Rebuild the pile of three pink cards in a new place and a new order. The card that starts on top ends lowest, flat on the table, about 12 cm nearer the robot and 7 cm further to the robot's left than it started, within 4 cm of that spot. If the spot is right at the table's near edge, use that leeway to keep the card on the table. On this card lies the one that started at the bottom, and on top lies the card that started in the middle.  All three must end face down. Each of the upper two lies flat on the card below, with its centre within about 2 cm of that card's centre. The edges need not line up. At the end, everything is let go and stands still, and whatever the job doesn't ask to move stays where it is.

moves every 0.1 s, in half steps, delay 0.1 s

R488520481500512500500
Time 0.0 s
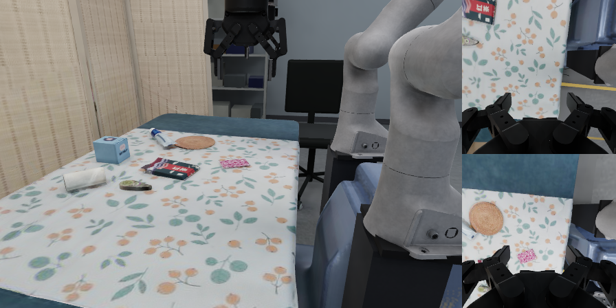C520 R525517519499600499599500484085e641434502 L505519396500600498599500483085e622435379

R478538459500524500500
R475544456502522499500
R476542458500522500500
R476540460500526500500
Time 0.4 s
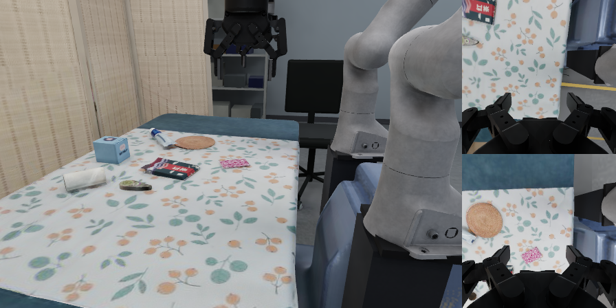C520 R520525512499600499595500468085e637432501 L505519396500600498599500483085e622435379

R479540461500522500500
R476544460500522500500
R474542461500526500500
R478542464502522499500
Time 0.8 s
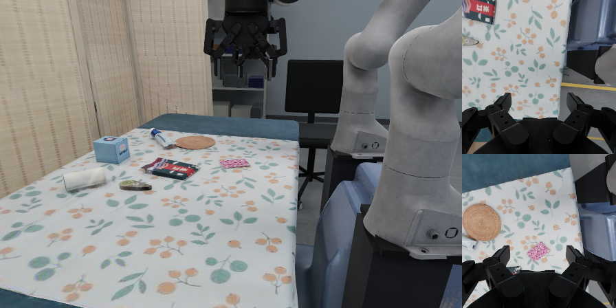C520 R516534503500600499587500451085e629430500 L505519396500600498599500483085e622435379

R477544462500522500500
R478544464500526500500
R480544465500520500500
R478548464500520500500
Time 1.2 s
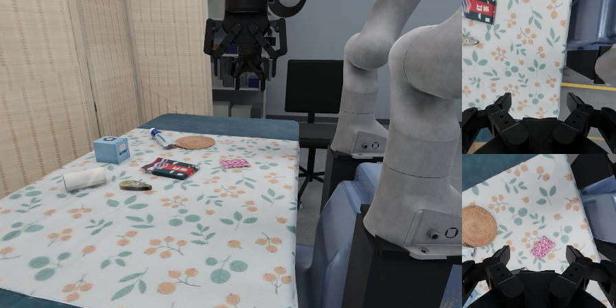C520 R512543495500600500578500438085e619428499 L505519396500600498599500483085e622435379

R476548464500526500500
R479544467502522499500
R479548467500522500500
R479550472500526500500
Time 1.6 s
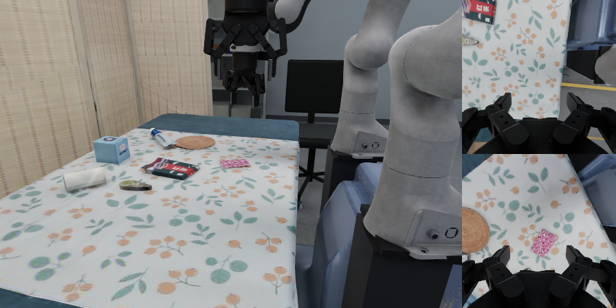C520 R508552489500600499566500425085e607427499 L505519396500600498599500483085e622435379

R481550471500522500500
R480552469502522499500
R481552473503526501500
R484552476502522499500
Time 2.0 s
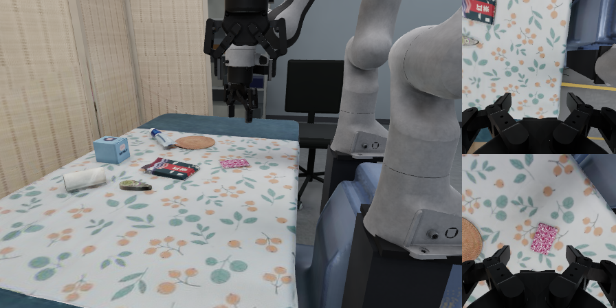C520 R505563482500600500550500414085e595427501 L505519396500600498599500483085e622435379

R485558478500520500500
R485552484500522500500
R487554482501520502500
R492532490500512500500
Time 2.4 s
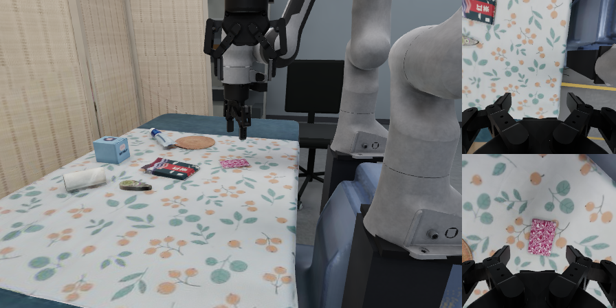C520 R503575478500600499537499407085e583430503 L505519396500600498599500483085e622435379

R494522496500510500500
R495522498502512499500
R498532494502510499500
R496528495500508500500
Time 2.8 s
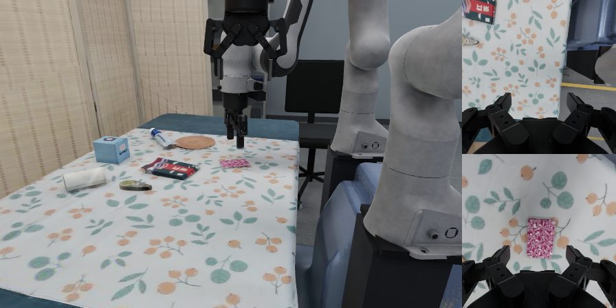C520 R502580477501600500529500404085e576432505 L505519396500600498599500483085e622435379

R496518500501506502500
R497514497501506502500
R498516494
R497516499500504500500
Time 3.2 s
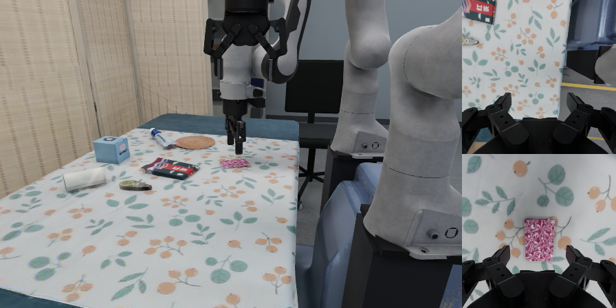C520 R502583477500600500525500403085e572434505 L505519396500600498599500483085e622435379

R496516500500506500500
R497510497
R499506496
hold
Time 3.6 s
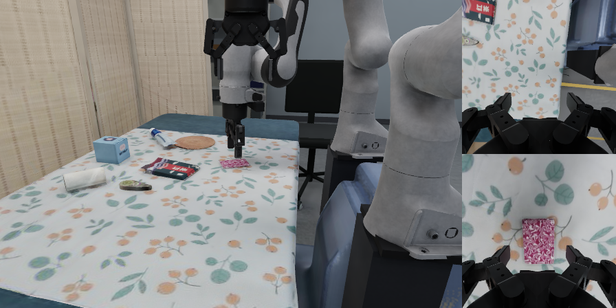C520 R502585477500600500523500403085e570435506 L505519396500600498599500483085e622435379

hold
hold
R500506500500500500460
R500512500500500500460
R502516499500498500460
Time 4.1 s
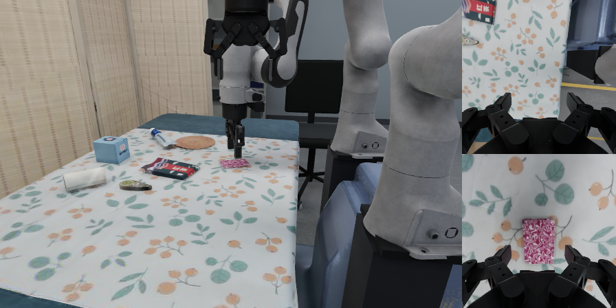C520 R502586477500600500523500403072e569435506 L505519396500600498599500483085e622435379

R500516500500498500460
R499514498500500500467
R499516498500498500477
R499514498500498500487
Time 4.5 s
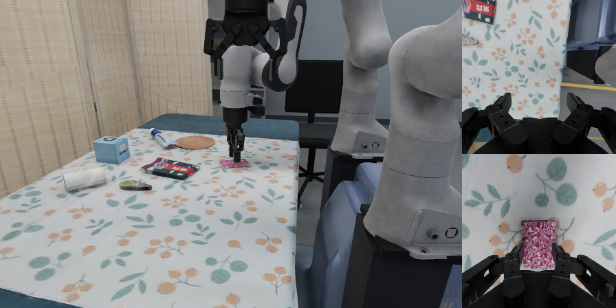C520 R502589477500600500524500403034e567437505 L505519396500600498599500483085e622435379

R500510500e494504485
R498506501e497502482
R500506496
R502508499
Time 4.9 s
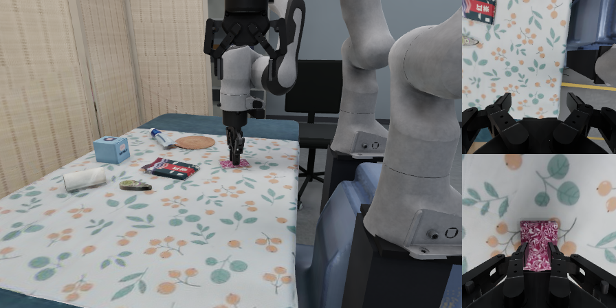C520 R502590476500600500524500403031e565437504 L505519396500600498599500483085e622435379

R501510504
R501514502
R500500500
hold
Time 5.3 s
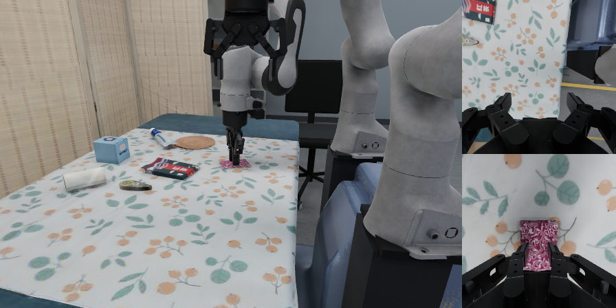C520 R502590477500600500524500403031e565437503 L505519396500600498599500483085e622435379

hold
hold
hold
R501502497
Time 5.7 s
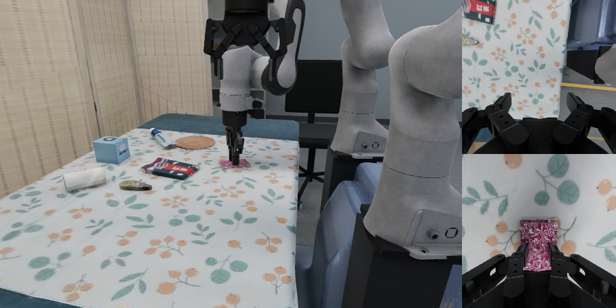C520 R502590477500600500524500403031e565437503 L505519396500600498599500483085e622435379

R502504495
R503504490
R504504488
R503500490
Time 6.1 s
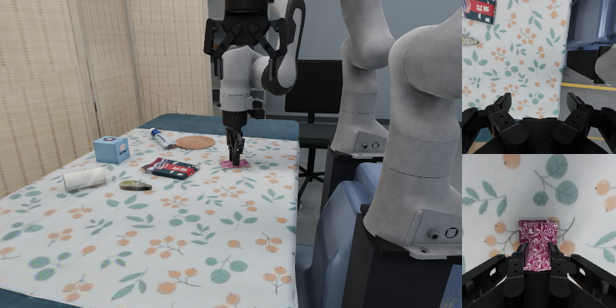C520 R502590475500600500524500403031e565437503 L505519396500600498599500483085e622435379

R502496495
R500496500e508496488
R500496500e507496489
R499496498
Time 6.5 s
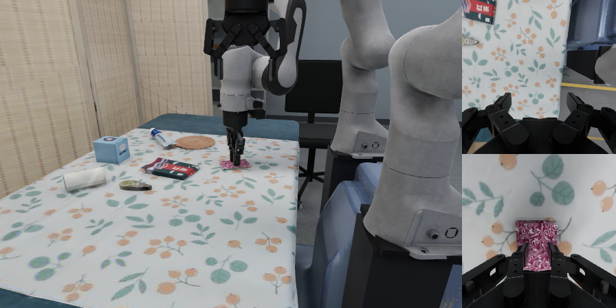C520 R502590475501600500524500403031e566437502 L505519396500600498599500483085e622435379

hold
hold
hold
R500502500501500502540
